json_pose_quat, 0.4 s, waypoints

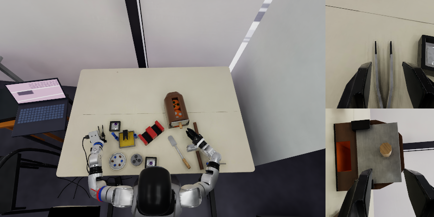R 345 -176 99, 73 68 -2, 8 -5 100, 38. L 343 373 51, 83 23 -51, 27 -96 1, 37. Camera 29 -30 1069, 43 1 -90, 0 -100 0
{"right": {"position": [0.345, -0.176, 0.099], "rotation": [0.249, 0.313, 0.642, 0.654], "gripper": 0.038}, "left": {"position": [0.343, 0.373, 0.051], "rotation": [0.065, -0.860, -0.122, -0.491], "gripper": 0.037}}

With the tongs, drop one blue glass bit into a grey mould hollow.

{"right": {"position": [0.346, -0.164, 0.098], "rotation": [0.262, 0.271, 0.657, 0.653], "gripper": 0.036}, "left": {"position": [0.342, 0.378, 0.053], "rotation": [0.069, -0.858, -0.129, -0.493]}}
